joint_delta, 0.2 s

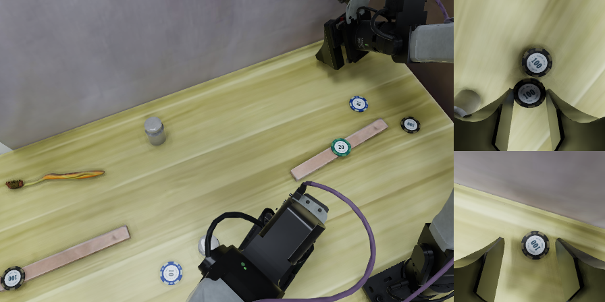R joints -21 116 67 8 -31 -23, 487 -362 42, 79 25 -56, 29 -96 -2, 62. L joints -67 85 46 -23 -3 -5, 126 -22 45, 23 -40 -89, -88 -48 -1, 39. Camera 56 80 702, 40 -18 -90, -41 -91 0

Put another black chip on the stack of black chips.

R500500500500500500499 L500500503511501500487
